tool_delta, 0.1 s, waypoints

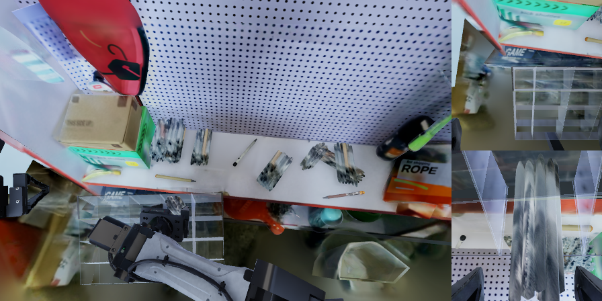R -140 608 155, 10 75 66, -99 4 12, 69. L -396 408 138, -1 89 45, 100 -1 5, 98. Camera 706, 0 88 48, 100 0 0

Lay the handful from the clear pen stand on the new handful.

R503508530497499502499 L500500500501499500500
